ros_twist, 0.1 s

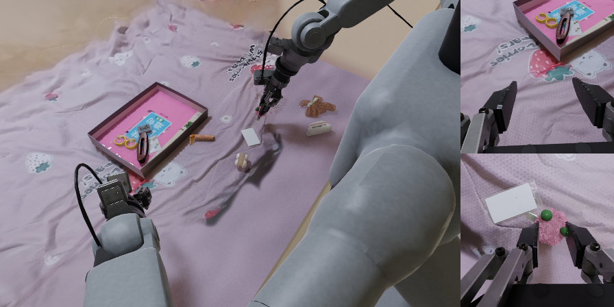R 418 -211 65, 26 20 -94, 60 -80 -1, 29. L 478 281 139, 64 -37 -67, -50 -86 0, 60. Camera 18 476 858, 37 -49 -79, -79 -61 0

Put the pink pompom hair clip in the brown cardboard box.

right_twist: {linear: {x: 0.228, y: 0.156, z: 0.014}, angular: {x: -0.04, y: 0.05, z: -0.73}}
right_gripper: {position: 0.016}
left_twist: {linear: {x: 0.000, y: 0.000, z: 0.000}, angular: {x: 0.00, y: 0.00, z: 0.00}}
left_gripper: {position: 0.060}
